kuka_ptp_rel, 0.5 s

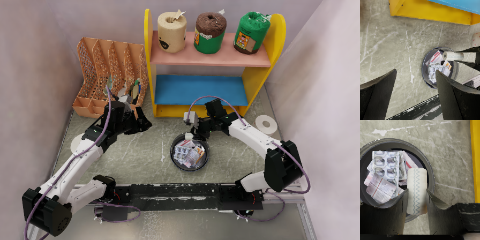R joints 28 82 54 -32 -33 -45, 251 -88 109, 13 68 -72, 99 -15 4, 29. L joints -24 56 48 -28 9 -34, 257 145 195, 67 -45 -59, -11 -85 51, 69. Camera -175 24 944, 52 -5 -85, -2 -100 4

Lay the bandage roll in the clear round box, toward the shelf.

R: PTP_REL {A1 -0.03, A2 0.11, A3 -0.04, A4 0.15, A5 -0.13, A6 0.14}
R: GRIP(26.2)
L: GRIP(67.4)
